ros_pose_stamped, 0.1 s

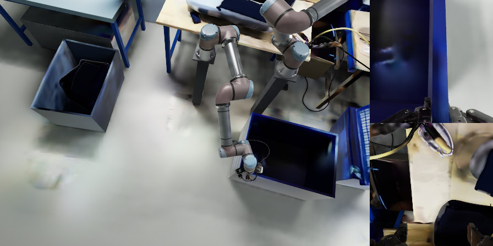R 373 -369 1140, 47 0 -88, 2 100 1, 87. L -732 -222 384, -1 -24 -97, -100 2 0, 20. Camera -1162 218 2044, 39 7 -92, 24 -97 3
right_pose: {position: {x: 0.3726, y: -0.3693, z: 1.1402}, orientation: {x: 0.009, y: 0.971, z: 0.002, w: 0.241}}
right_gripper: {position: 0.0870}
left_pose: {position: {x: -0.7315, y: -0.2217, z: 0.3844}, orientation: {x: 0.694, y: -0.710, z: 0.083, w: 0.087}}
left_gripper: {position: 0.0200}

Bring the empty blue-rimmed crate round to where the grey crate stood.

right_gripper: {position: 0.0876}
left_pose: {position: {x: -0.7327, y: -0.2217, z: 0.3924}, orientation: {x: 0.694, y: -0.710, z: 0.083, w: 0.087}}
left_gripper: {position: 0.0005}
